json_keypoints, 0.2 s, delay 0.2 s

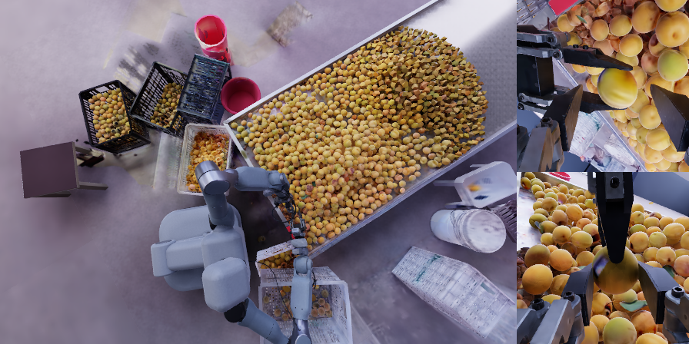R 407 169 151, 11 97 -22, 89 0 45, 36. L 399 178 163, 36 -59 -72, 21 81 -55, 58. Camera 197 291 1417, 3 11 -99, 98 -18 1
{"right": {"points": [393.9, 52.7, 178.0, 381.9, 168.8, 138.5, 432.3, 169.0, 163.8]}, "left": {"points": [355.4, 248.5, 249.5, 407.2, 209.5, 141.4, 390.6, 146.7, 184.0]}}

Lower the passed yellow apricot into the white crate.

{"right": {"points": [381.4, -12.2, 200.3, 379.3, 102.3, 156.1, 425.9, 99.9, 177.6]}, "left": {"points": [306.5, 325.9, 268.0, 354.9, 307.5, 152.8, 348.8, 237.7, 188.1]}}
